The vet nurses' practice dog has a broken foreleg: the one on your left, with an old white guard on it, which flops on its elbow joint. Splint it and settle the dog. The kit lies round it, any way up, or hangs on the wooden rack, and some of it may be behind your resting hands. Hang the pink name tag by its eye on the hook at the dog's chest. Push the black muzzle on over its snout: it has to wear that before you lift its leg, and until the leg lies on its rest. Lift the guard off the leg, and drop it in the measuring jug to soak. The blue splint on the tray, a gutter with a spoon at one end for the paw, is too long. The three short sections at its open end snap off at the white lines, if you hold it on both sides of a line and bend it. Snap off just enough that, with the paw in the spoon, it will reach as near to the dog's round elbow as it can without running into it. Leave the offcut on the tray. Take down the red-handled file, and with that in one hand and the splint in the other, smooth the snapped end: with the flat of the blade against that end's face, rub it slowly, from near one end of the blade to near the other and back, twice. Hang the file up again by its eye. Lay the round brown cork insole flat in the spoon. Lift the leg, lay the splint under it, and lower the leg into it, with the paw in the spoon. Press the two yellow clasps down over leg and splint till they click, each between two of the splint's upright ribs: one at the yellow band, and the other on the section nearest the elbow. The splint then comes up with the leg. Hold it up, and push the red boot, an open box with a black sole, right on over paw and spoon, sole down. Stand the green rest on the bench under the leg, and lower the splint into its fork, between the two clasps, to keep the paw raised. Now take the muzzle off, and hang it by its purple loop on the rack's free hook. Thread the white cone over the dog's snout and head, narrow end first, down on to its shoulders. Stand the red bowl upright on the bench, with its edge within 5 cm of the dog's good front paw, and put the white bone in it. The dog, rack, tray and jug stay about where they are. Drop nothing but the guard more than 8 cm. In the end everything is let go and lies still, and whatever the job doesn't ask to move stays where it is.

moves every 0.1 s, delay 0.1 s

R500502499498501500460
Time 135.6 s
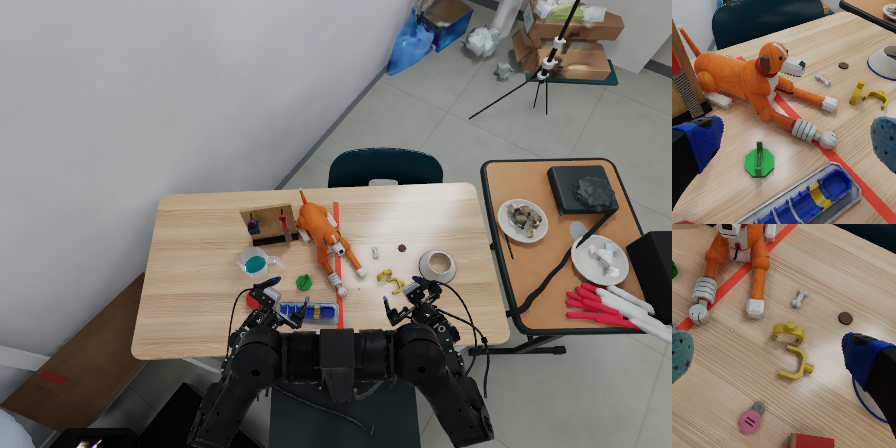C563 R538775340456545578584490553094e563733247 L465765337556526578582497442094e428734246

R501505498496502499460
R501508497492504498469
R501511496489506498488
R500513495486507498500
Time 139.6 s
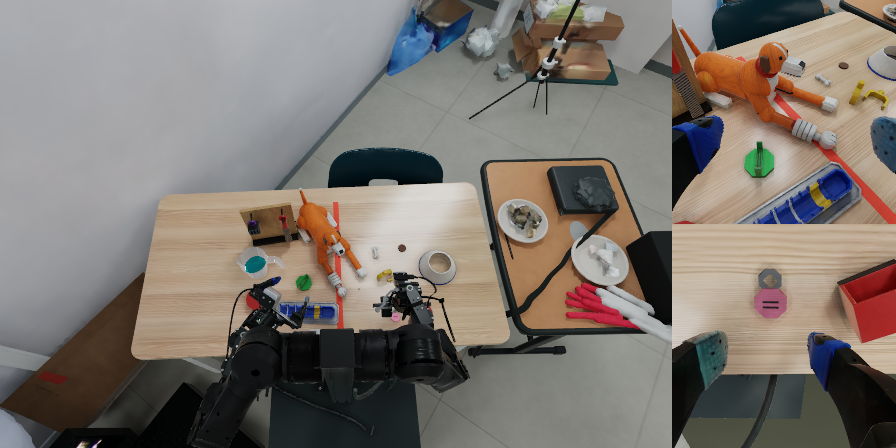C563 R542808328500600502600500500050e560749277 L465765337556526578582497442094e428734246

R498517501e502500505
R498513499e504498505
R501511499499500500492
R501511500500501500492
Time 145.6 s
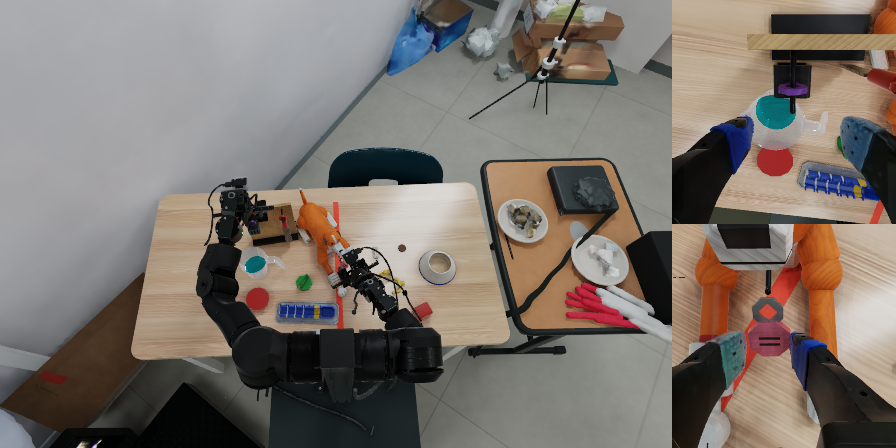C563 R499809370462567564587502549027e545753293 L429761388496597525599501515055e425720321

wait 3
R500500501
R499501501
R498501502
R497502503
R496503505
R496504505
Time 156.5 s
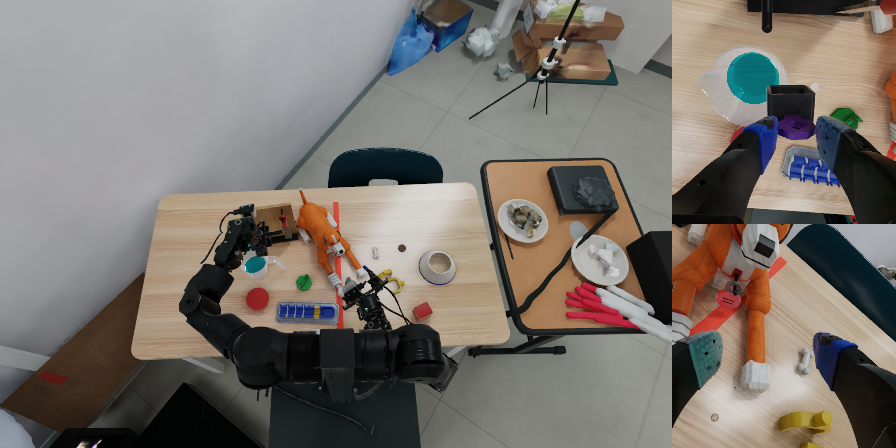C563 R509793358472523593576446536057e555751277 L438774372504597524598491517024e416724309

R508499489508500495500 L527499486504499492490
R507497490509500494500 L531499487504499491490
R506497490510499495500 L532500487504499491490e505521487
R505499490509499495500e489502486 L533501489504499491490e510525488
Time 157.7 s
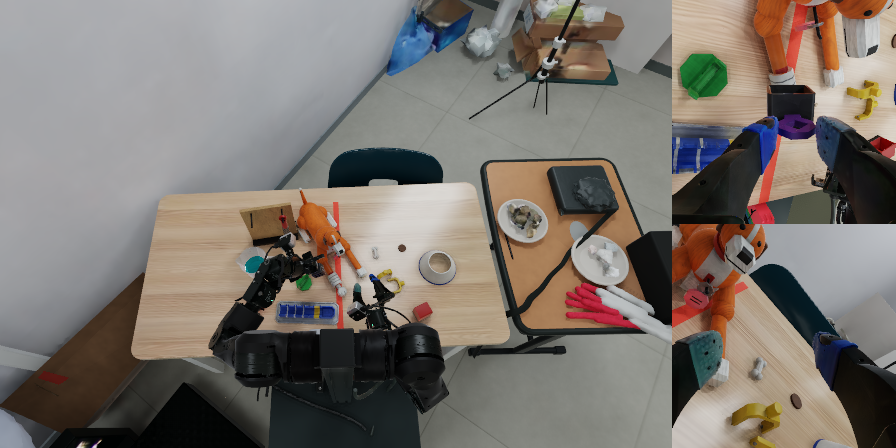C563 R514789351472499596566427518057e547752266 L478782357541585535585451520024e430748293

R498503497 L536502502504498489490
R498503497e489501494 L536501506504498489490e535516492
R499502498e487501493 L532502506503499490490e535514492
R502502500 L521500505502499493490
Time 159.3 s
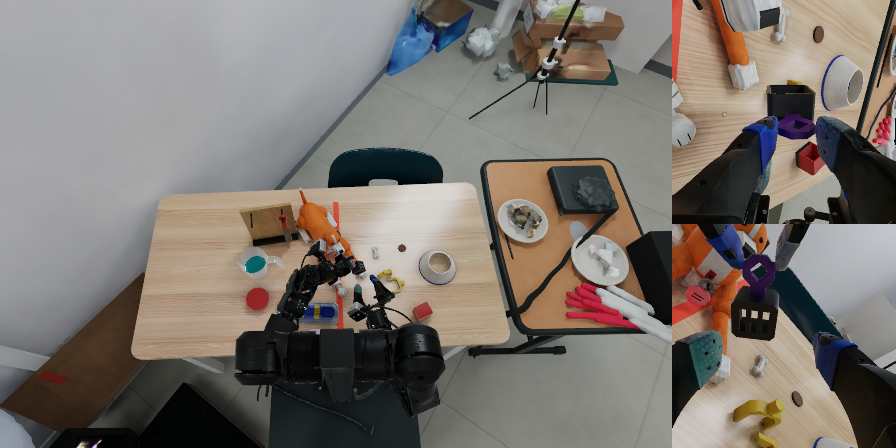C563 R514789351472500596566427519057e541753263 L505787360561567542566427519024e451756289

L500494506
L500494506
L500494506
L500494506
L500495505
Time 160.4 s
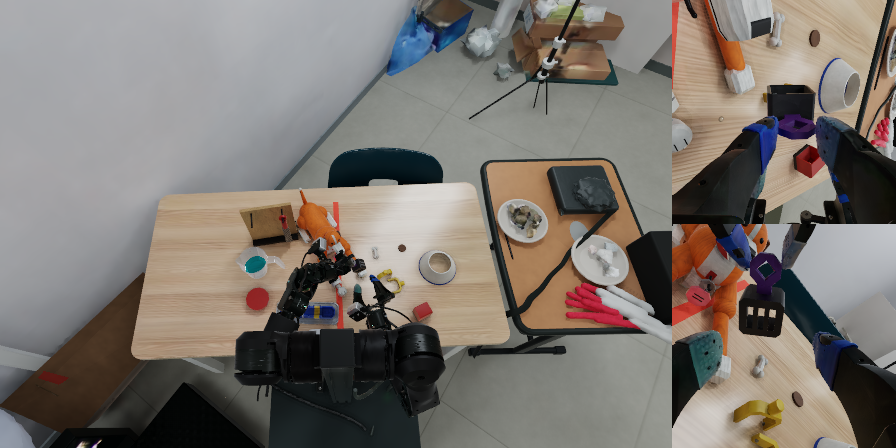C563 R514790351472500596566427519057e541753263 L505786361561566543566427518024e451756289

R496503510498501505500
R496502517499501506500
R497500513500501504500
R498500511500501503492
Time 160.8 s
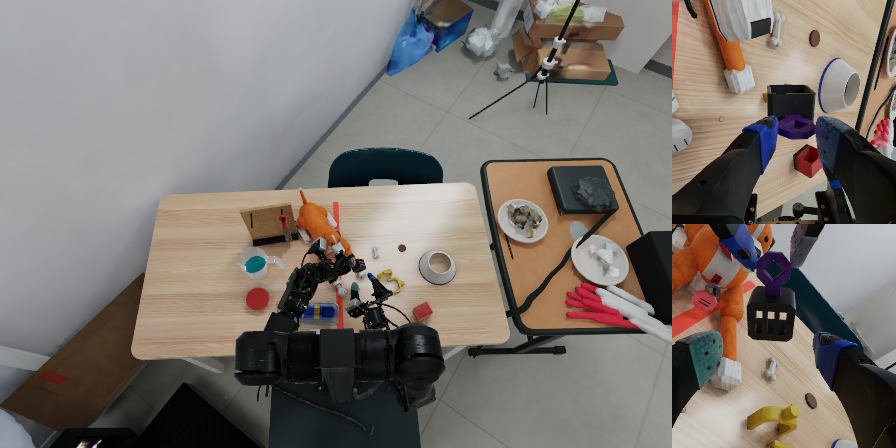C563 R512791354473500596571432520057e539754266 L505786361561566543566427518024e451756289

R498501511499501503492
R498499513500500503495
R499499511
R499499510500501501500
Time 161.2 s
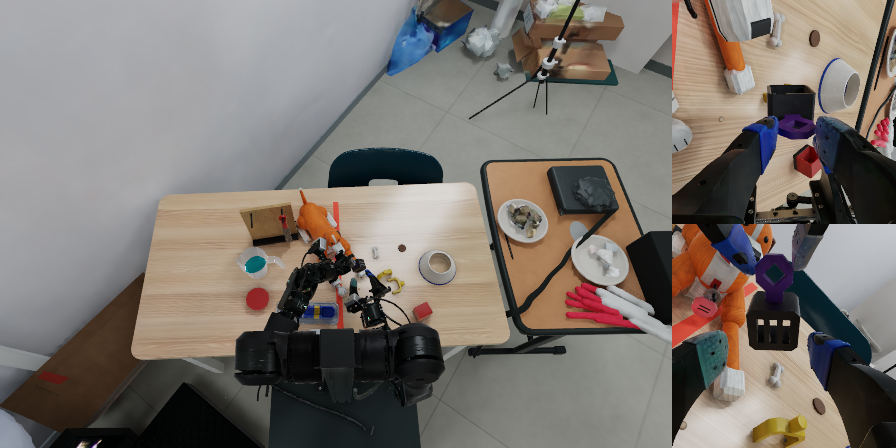C563 R511792357473501596573435521050e538755269 L505786361561566543566427518024e451756289

R498499510
R498498510
R500499508
R500499506
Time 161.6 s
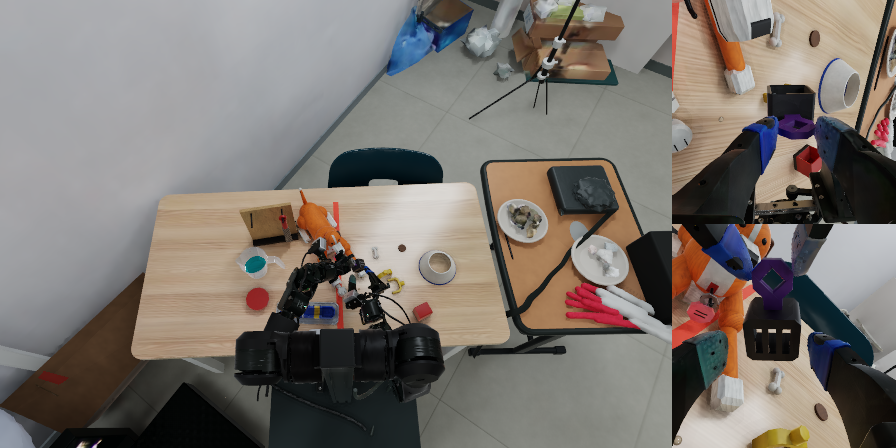C563 R510792359473501596573435521050e537755271 L505786361561566543566427518024e451756289

R500499504500500500460
R500498503500500500460
R500498503500500500463
R501499503500500500465
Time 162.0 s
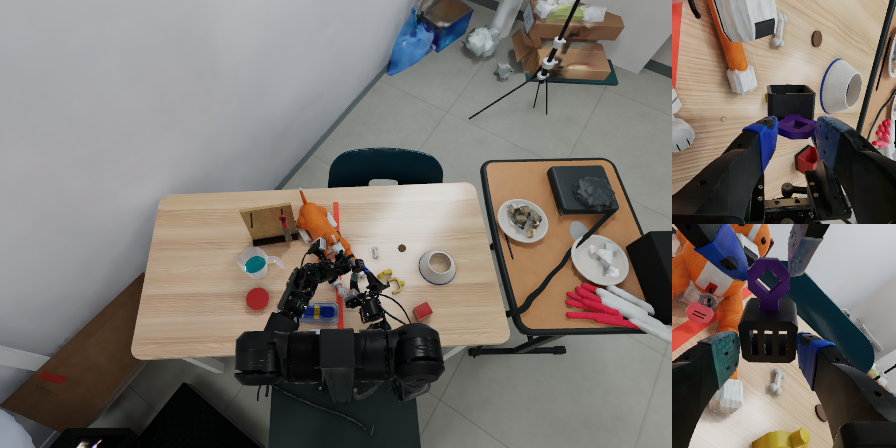C563 R510792360473501596574436521036e537755271 L505786361561567543566428519024e452756289

R501500502500501500465
R500499502500501500465
R500499502
R501500502
hold
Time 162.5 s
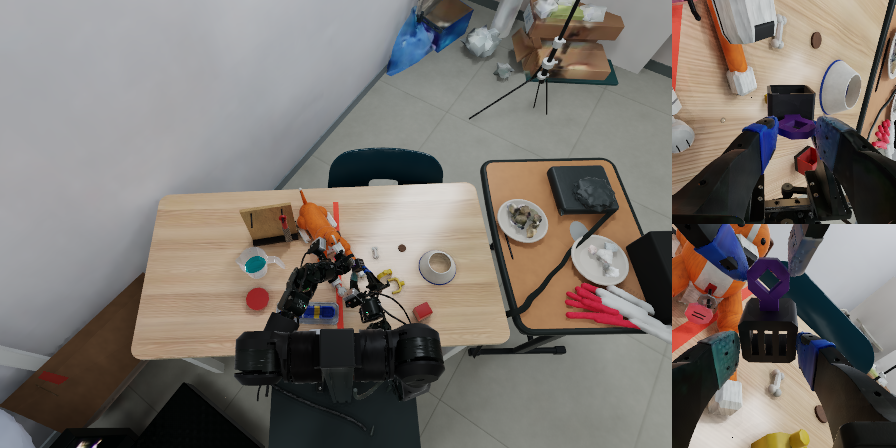C563 R510792360473501596574436521036e537755272 L505786361561566543566427519024e452756289

hold
hold
L501500500500500500516
L501500499500500500516
L501500500500500500514
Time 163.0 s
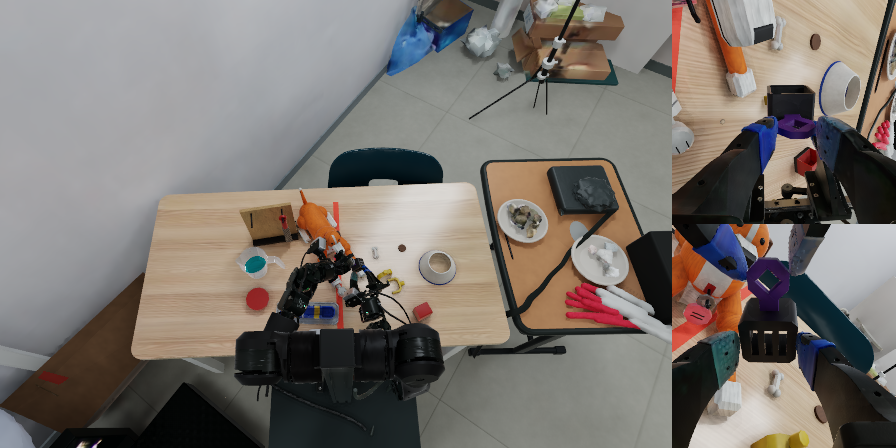C563 R510792361474501597574436521036e537755272 L505786362561566544566427518030e452756289

R499498499 L500501500
hold
hold
hold
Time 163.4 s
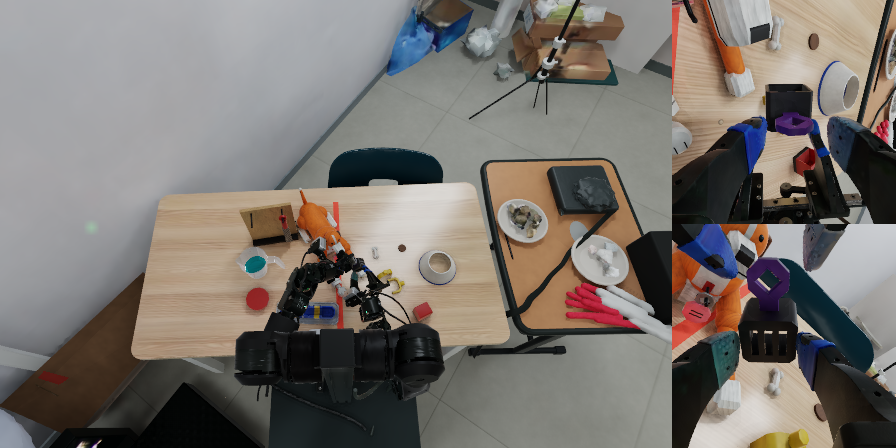C563 R511792361474501597574436521036e537755272 L505785362561566544566427518039e452756289

hold
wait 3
L497497498
L495495496
L489489493
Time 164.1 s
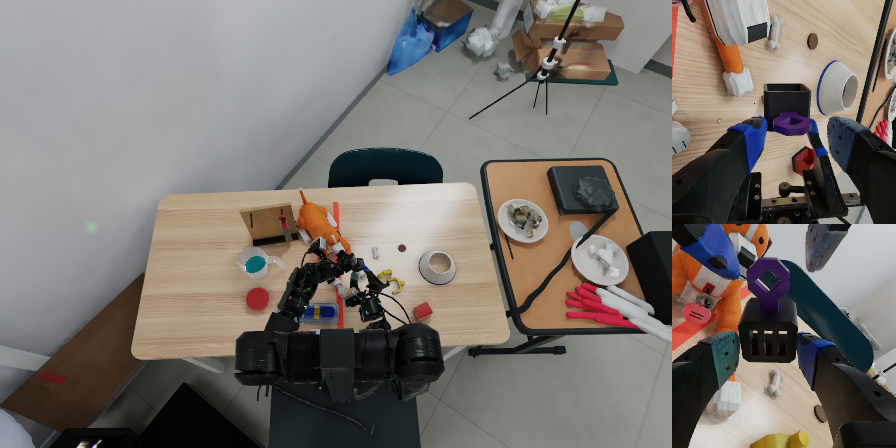C563 R510792361474501597574436521036e537755272 L505784361562565544566427517039e450756289

L482487490
R499500500499499502490 L475484488503500503500
R499500500499498504490 L472484486505500505500
R498500499497497507490 L468487486508501508500
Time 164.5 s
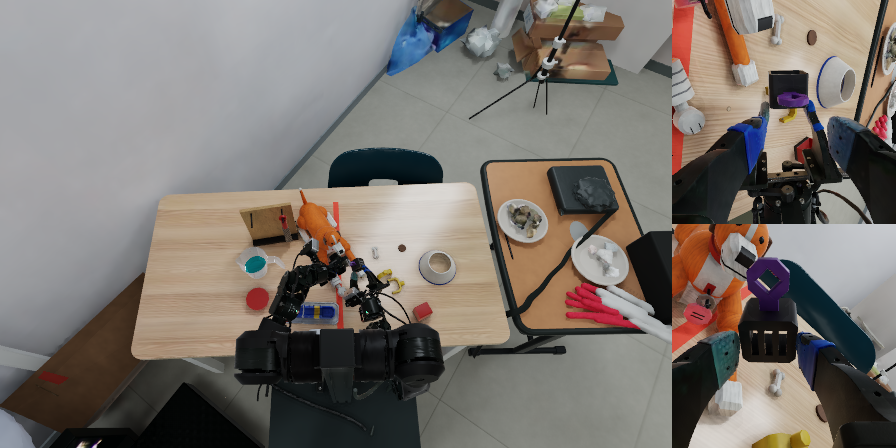C563 R510792361473501596575438522036e537755272 L497778356560566545568428516039e445755284

R498500498496496510490 L466490488510501511500
R497498498495494514490e512499501 L464494488512501513500e484495474
R496500497493493516490e514499502 L465495489513502514500e487493470
R494499496493492517490 L465496487512502513500
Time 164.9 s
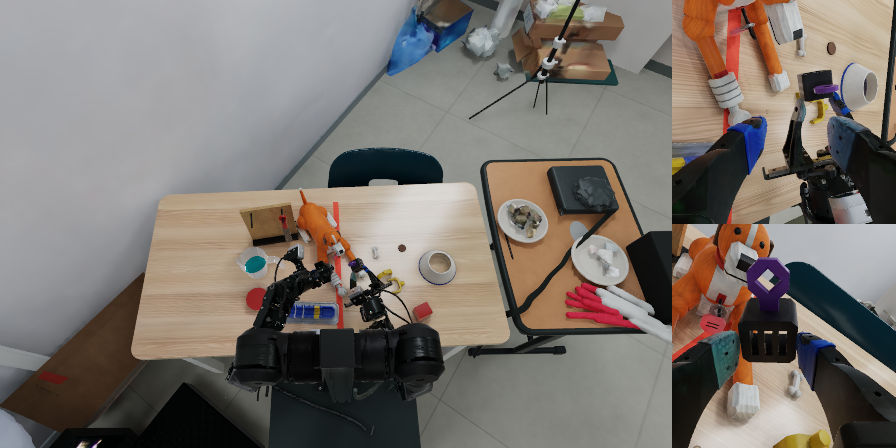C563 R510793360466504594583454532036e539755272 L484776352549567555579439504039e437753275

R493497498494493518490 L464496488513501514500
R494497498495493517490 L463496488513501515500
R496498499494493517490 L464496488512502514500
R496498500494494516490 L464495489513502514500
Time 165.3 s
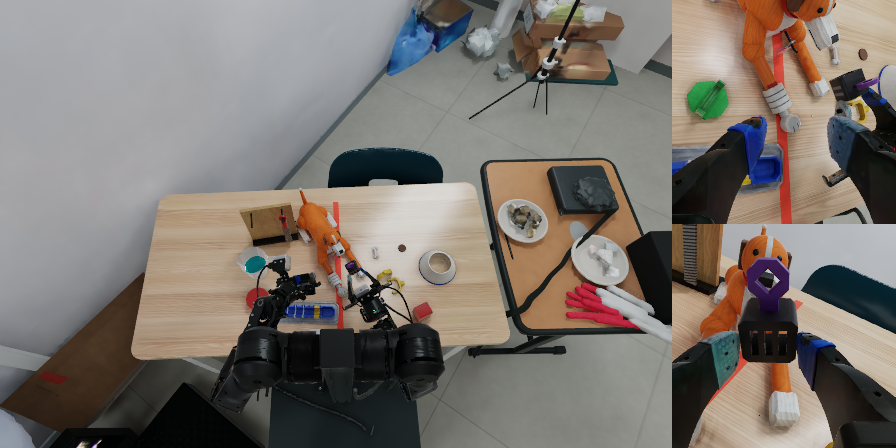C563 R507792358457502590588477542036e541755272 L472774347539566564588453494039e431748265

R497499501494494515490 L464496488513501514500
R495499505496495512490 L465497487512501514500
R494500509497497508490 L465497487512502515500
R495499508498498505490 L479498492507502509500
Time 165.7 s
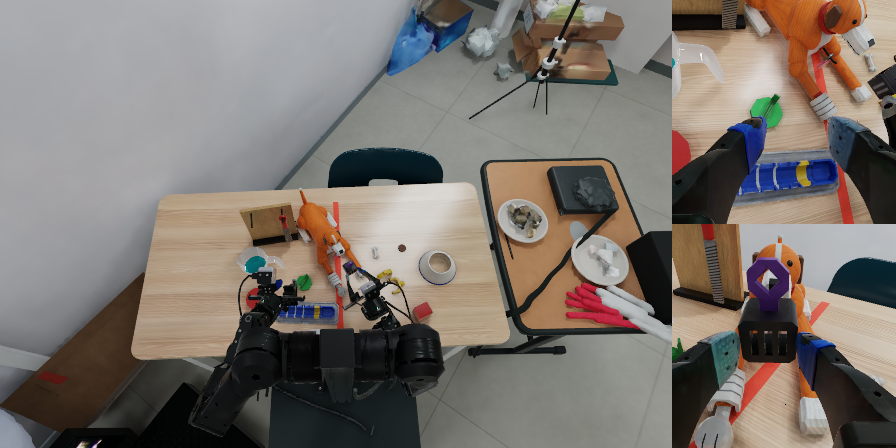C563 R505792359450500587587496550036e542755275 L458773343528559576595472486039e425738254

R494499508e502500510 L482499493505501508500
R495501508e502500511 L479497494507501509500
R494500508 L478499492507501509500
R498501506 L487500495504501505500
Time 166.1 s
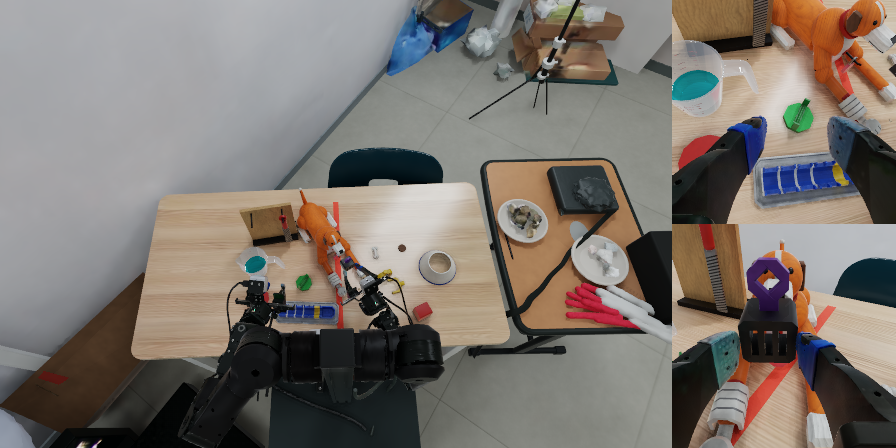C563 R503791362449499586586500551036e542755279 L449771340522553582597487482039e423731247

R498501505 L489501496503501504500
R498501504 L489498497504501505500
R497500503 L488500496503500505500
R498500503 L490500496503501504500
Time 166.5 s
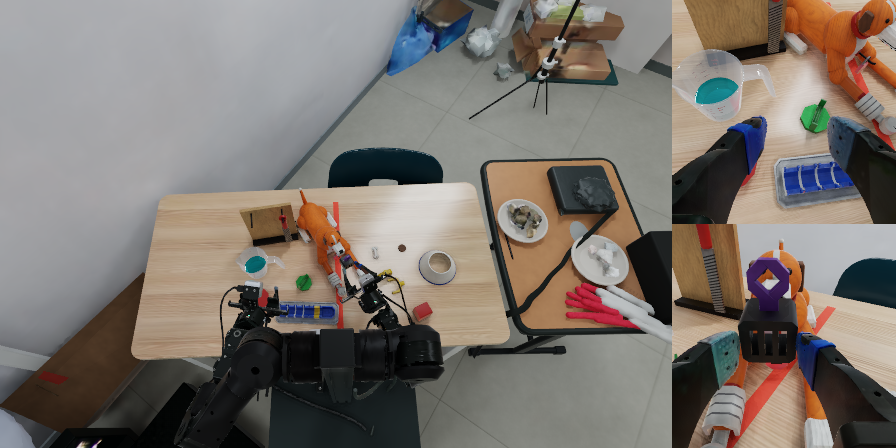C563 R502791364449499586586500551036e542755280 L446771339520550584598492481039e423729245

R498500503 L491500497502501504500
R499500502 L494501498501500503500
L494500498502500502500
L493500498502500503500
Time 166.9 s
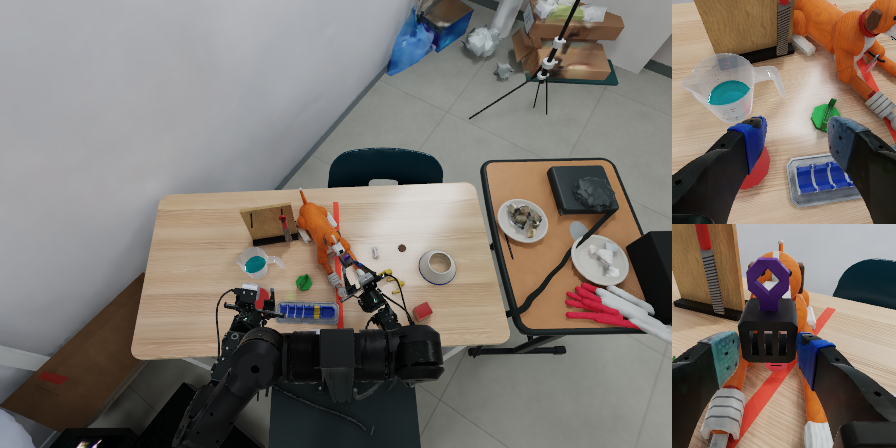C563 R502791364449499586586500551036e541755281 L443770338519548586598497480039e423727244

L493500497501500503500
Re504499504 L496500499
Re505499504 L498500499
hold
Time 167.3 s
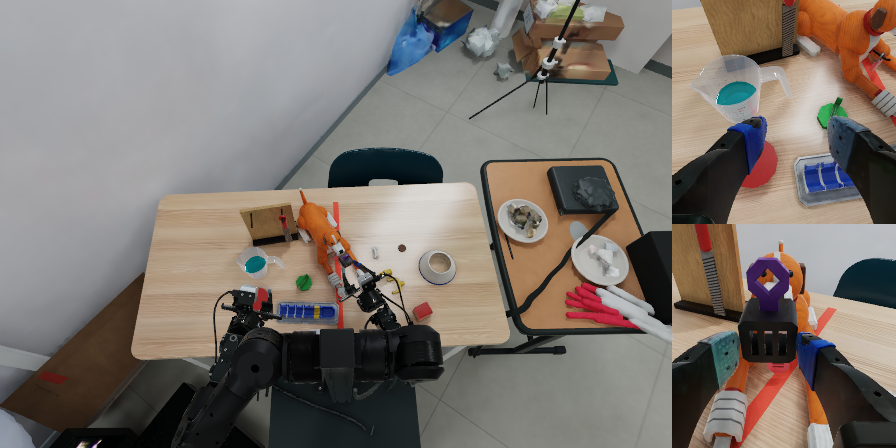C563 R501791364449499586586501552036e542755281 L442770337518548586598499480039e423726243

hold
hold
hold
R501500502
R500500503
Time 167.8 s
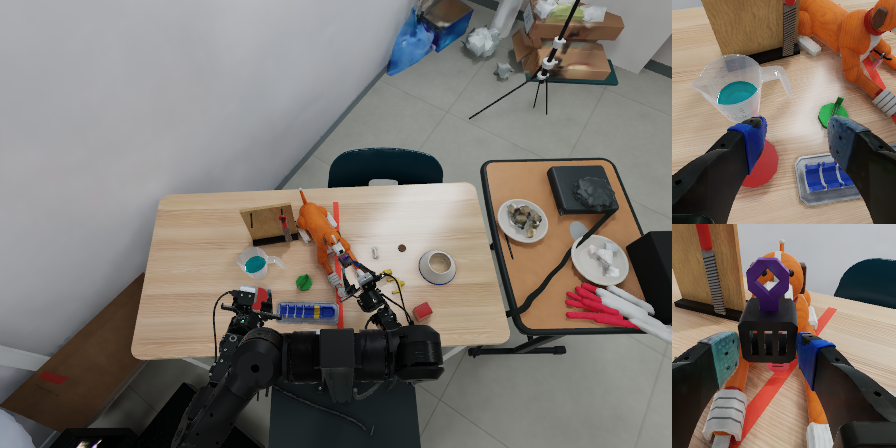C563 R502791364449499586586501551036e542755281 L441770337518548586598499480039e423726243

R500500504499501499490
R499500505
R498499505
R497498506500500500490
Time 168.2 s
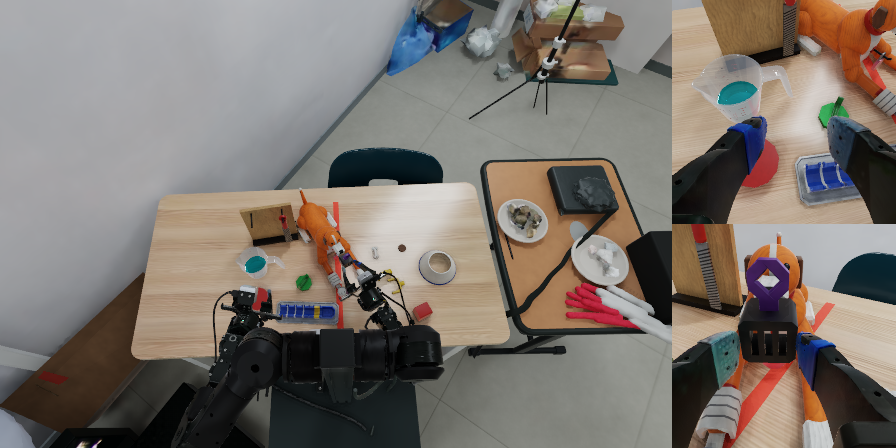C563 R502792366449501586586500551036e542755282 L441770337518548586598500480039e423726243

R496498506
R497499505
R496499505
R496500505
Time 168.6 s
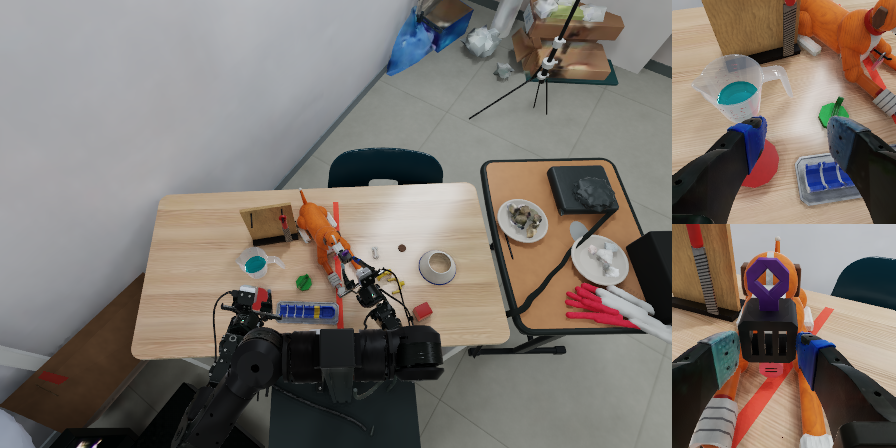C563 R501791368450501586586499551036e542755284 L441770337518548586598500480039e423726243

R496500505
R496499506
R496499507
R496500508
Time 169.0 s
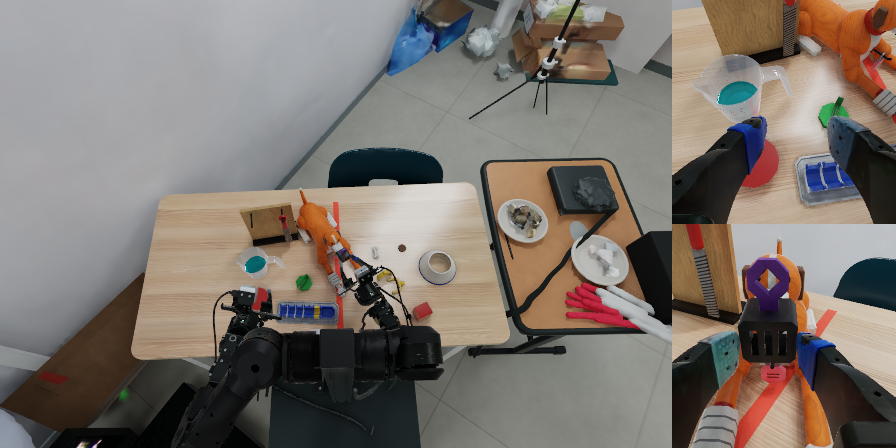C563 R499791370449501586586500551036e540755286 L441770337518548586598500480039e423726243

R496500508e501499510
R496500507e501498511
R497500505
R498500504
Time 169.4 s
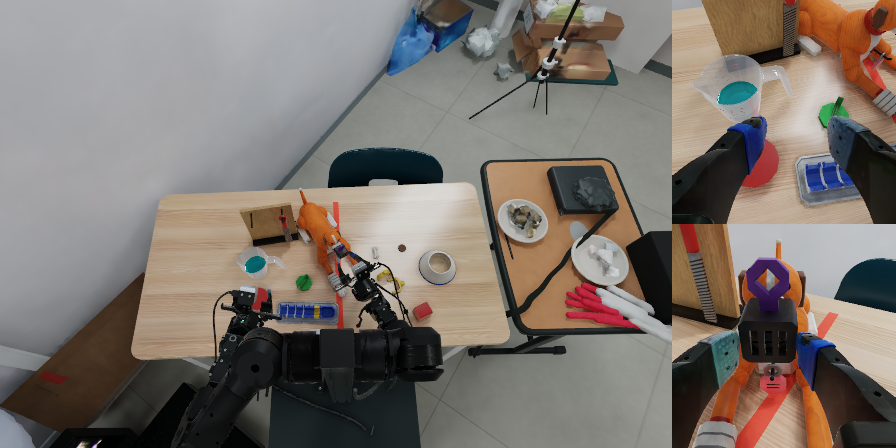C563 R498791372449501586586500551036e540755289 L441770337518548586598500480039e423726243

R498500504
R498500504
R498500503
R499500502500501500516
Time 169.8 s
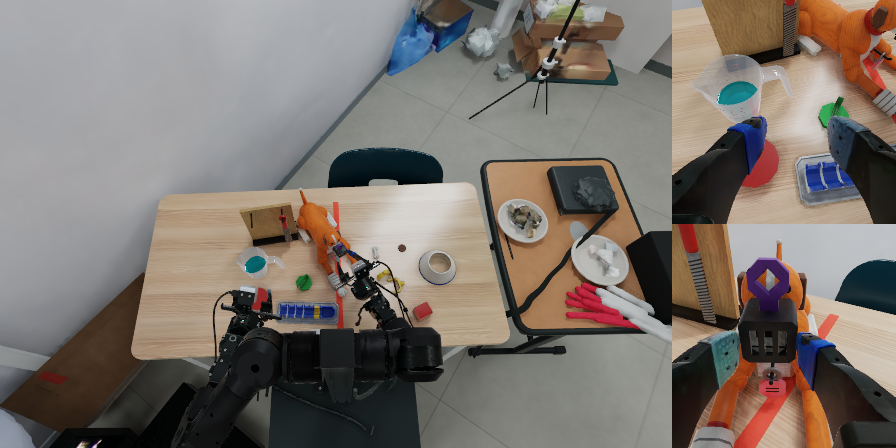C563 R497791373449501586586500551036e539755291 L441770337518548586598500480039e423726243

R499500502500501500516
R499500502500500500514
hold
hold
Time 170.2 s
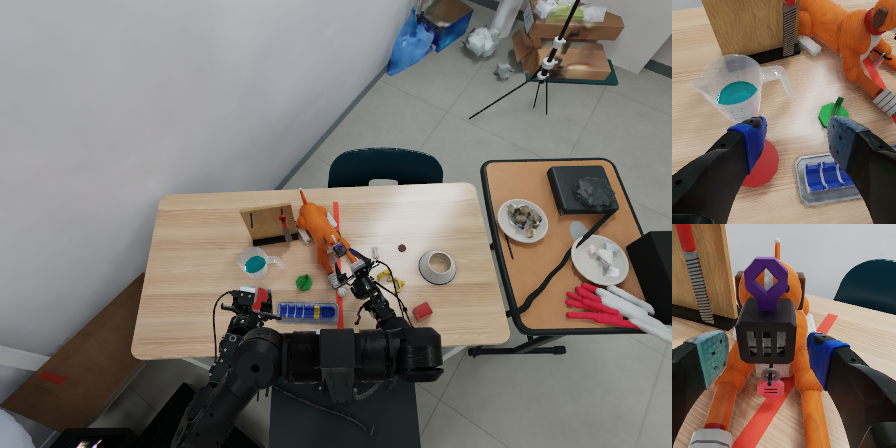C563 R497792374450501586586499550050e539755291 L441770337518548586598500480039e423726243

hold
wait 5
R502499496 L503503502499499499521
R504500493 L506505503497499499521
R508500485 L514509505493497497512
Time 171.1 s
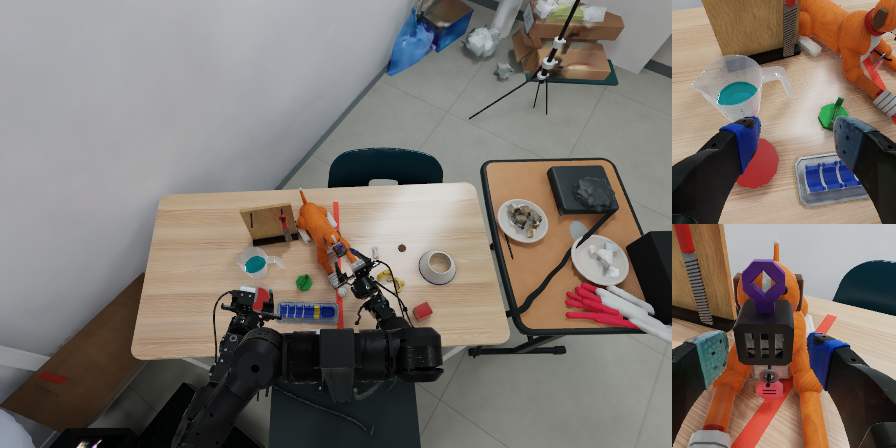C563 R498791374450500586586499550050e540755289 L442771338517549586598499481057e424728244

R512501478499501499500 L520513507490496495500
R519498473497502499500 L527514510489495493500
R524494472495503499500 L529516512488494492500
R519494482497503499500 L523510509492496494500
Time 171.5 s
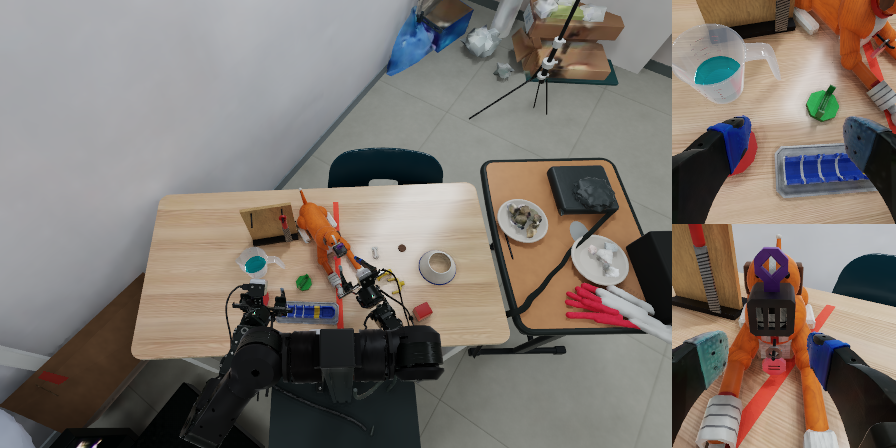C563 R504791364451505587587501549050e546754280 L450778340515562577599489490059e425735250

R520491484496503498500 L520509508492496495500
R524488482494504498500 L521514508489495495500
R527488482495505497500 L523512509491496495500
R526488483494505497500 L521513509491496495500
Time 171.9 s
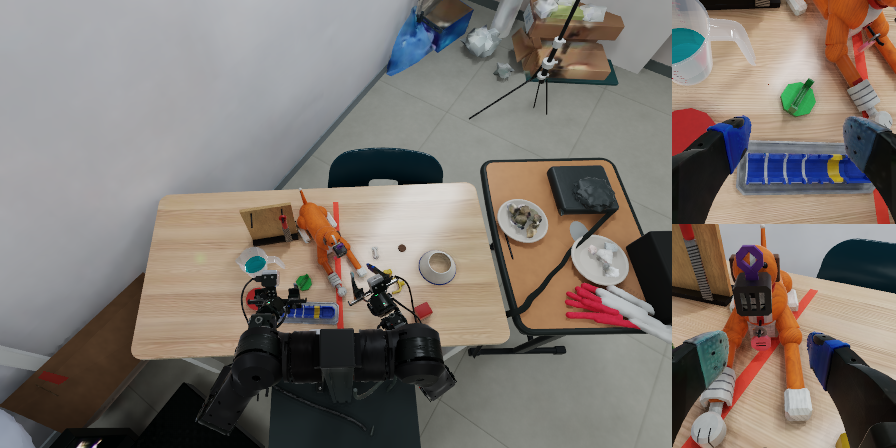C563 R512788359455511588589501545050e553751271 L457782343514569571598483497059e429743256

R528486483492506497500 L522515508489495494500
R530485483492506497500 L522514508490495495500
R529484483493505497500 L523514508490496495500
R530484482493505497500 L524515508489496494500e530517520
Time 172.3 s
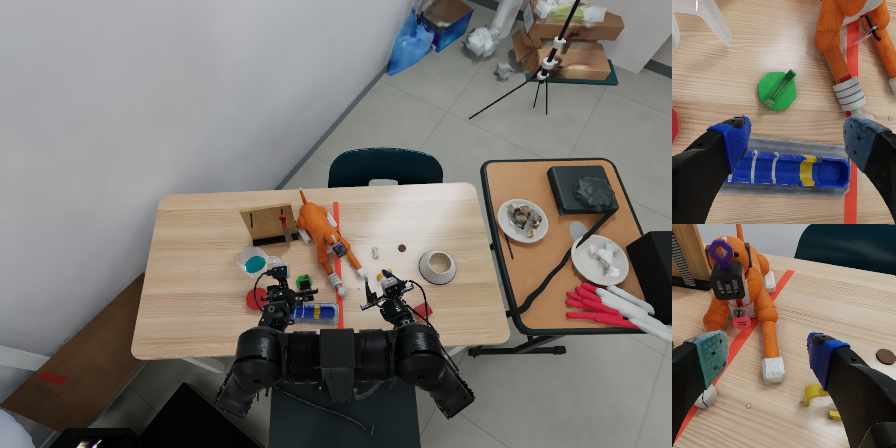C563 R524782352463523590593503537050e562743261 L466788347515578561597475508059e437751265

R529485483493506496500 L522514509489496495500e533515518
R528486483492506496500 L522514508489495494500
R528485482492505497500 L521514510489494495500
R528486483492505497500 L522514508489495495500
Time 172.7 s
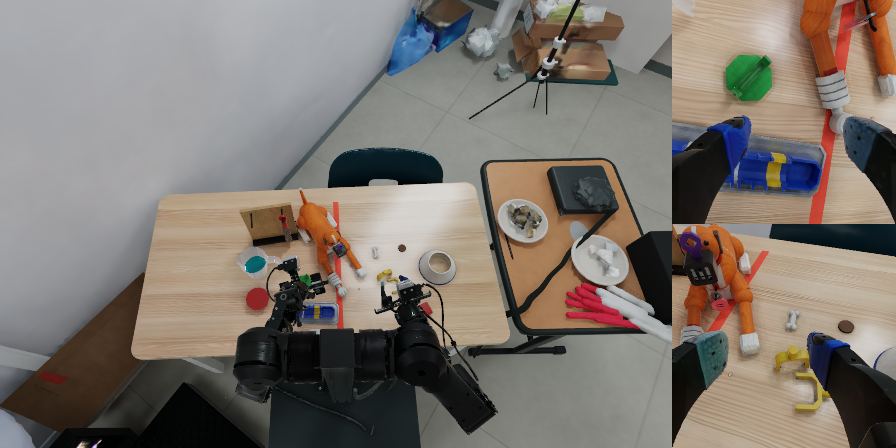C563 R536777345472534590596503529050e569733254 L474794350517585550594470519059e447756273

R525487485493505497500 L524515507489496495500e527505520
R520489487494504497500 L522515507489496495500e527503519
R516491489495503497500 L521513507490496495500
R510494493497501498500 L510507506494497497500
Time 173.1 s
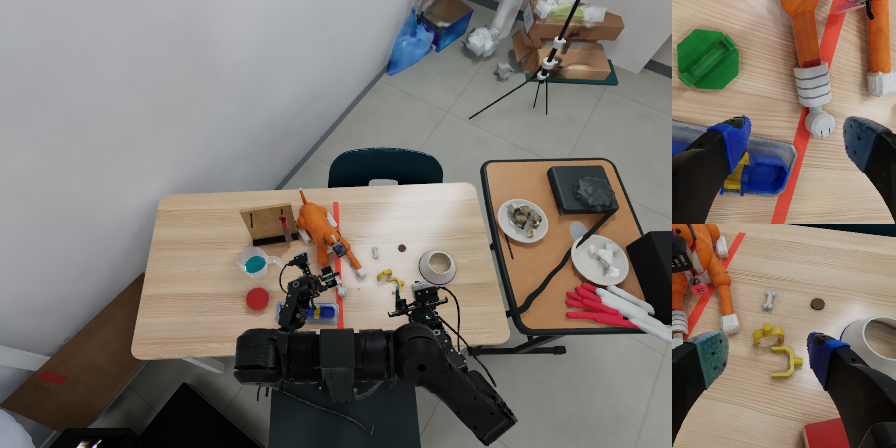C563 R545773340479543588597502523050e573724251 L483799353521590538590467528059e455757280

R506496495498501499500 L509506504495497498500
R505498496 L509506503495497498500
R504498496498501499500 L511505503495498497500
R503498496 L508505503496498498500
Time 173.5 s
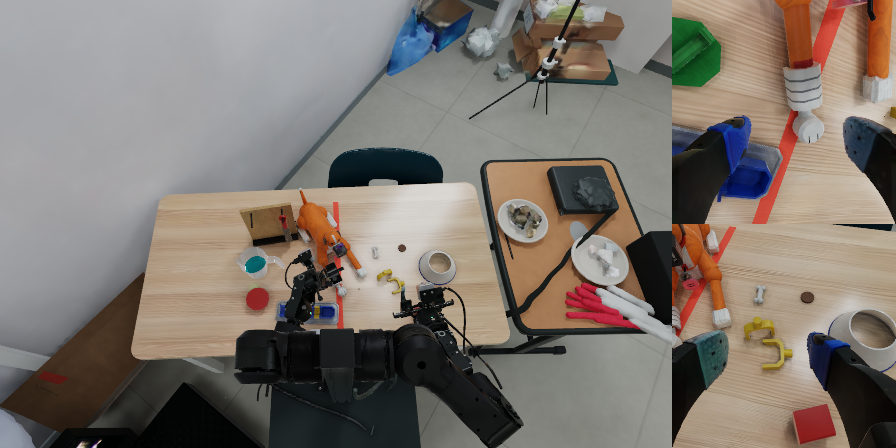C563 R548772339481544588598501521050e574721249 L485801354521592534589467533059e459757284

R502498497 L507504503496498498500
R502499498 L506502502497499498500
L506502503497499498500
R499500498 L507503502497499498500
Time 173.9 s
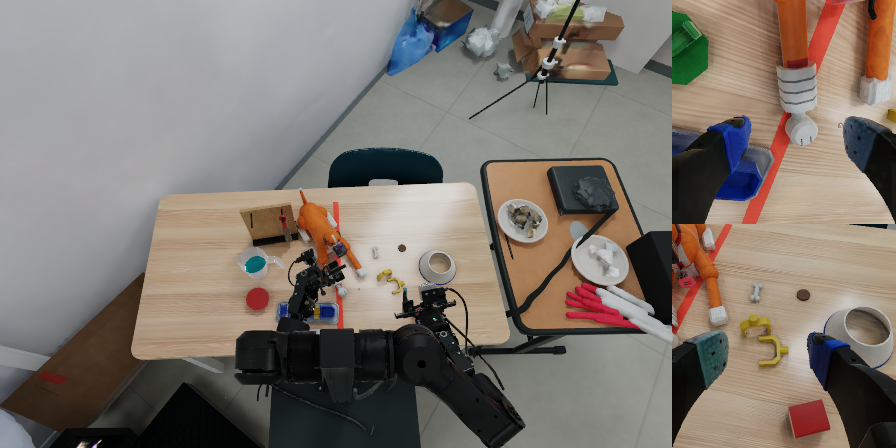C563 R549771339482545587598500520050e574720249 L488803355522593530587467536059e461757287

L507503502497499498500
L504501502
L502499502
L501499501
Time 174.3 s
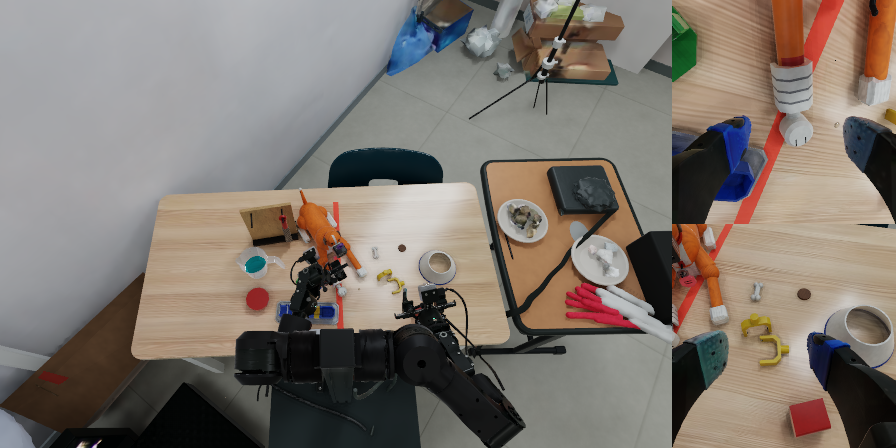C563 R549771338481545587598500521050e574720249 L489804355523593528587467537059e462756289

hold
hold
L501499501
hold
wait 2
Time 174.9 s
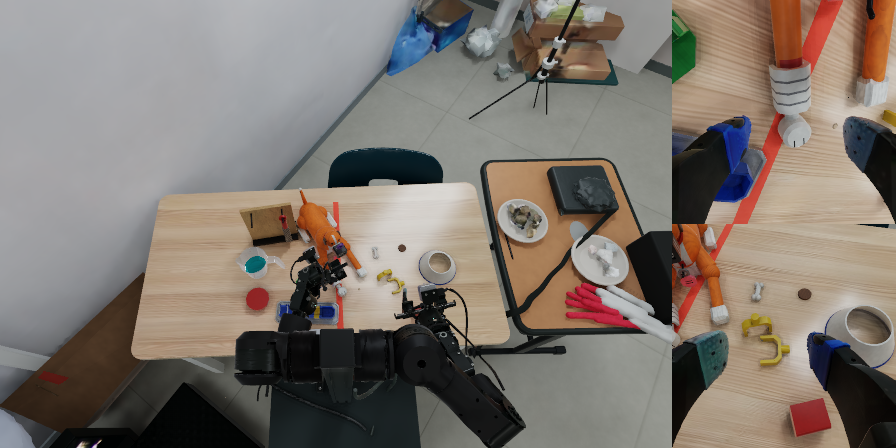C563 R548771338481545587598501521050e574720249 L489804356524593528586467538059e462756289

hold
L501503500
L502506501
L503512502
L503516505
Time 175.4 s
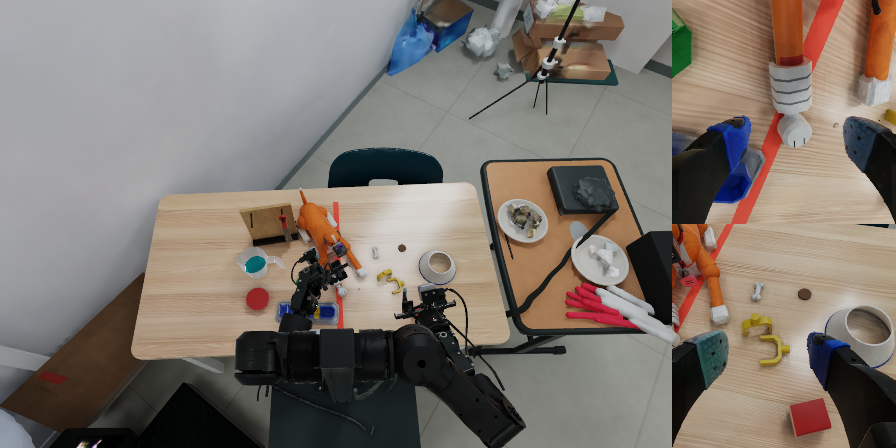C563 R548771338481545587598501521050e574720249 L490806356524593527586467538059e462756289

L502512503
L501510502499499500493
L502510504500499500493
L502511503500500500495e497499507
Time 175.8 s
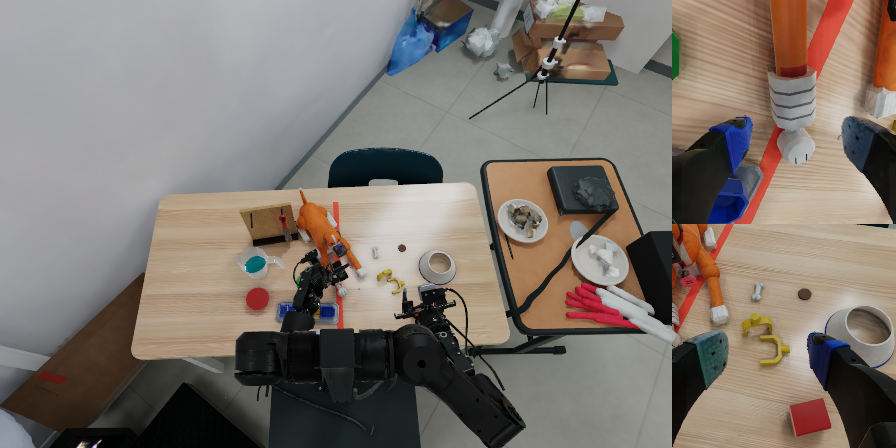C563 R548771338481545587598501521050e574720249 L491811357524593527586467539053e464756291

L502510502e495499506
L498506501
L498506501
L499507502
